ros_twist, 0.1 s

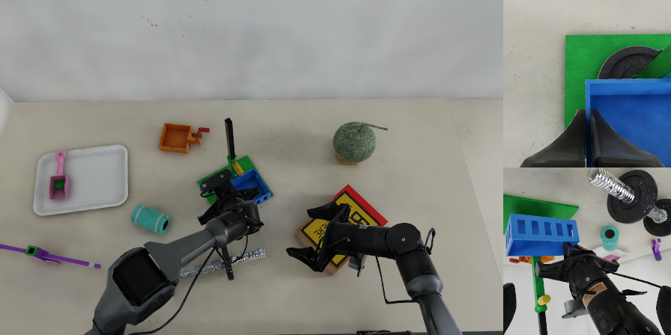R 232 -128 217, 29 75 -60, -84 49 21, 103. L 362 60 88, 49 28 -83, 50 -87 0, 3. Camera -2 -7 1046, 43 -1 -90, -2 -100 0

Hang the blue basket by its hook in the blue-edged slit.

right_twist: {linear: {x: 0.000, y: 0.000, z: 0.000}, angular: {x: 0.00, y: 0.00, z: 0.00}}
right_gripper: {position: 0.104}
left_twist: {linear: {x: 0.000, y: 0.000, z: -0.021}, angular: {x: 0.00, y: 0.00, z: 0.00}}
left_gripper: {position: 0.000}
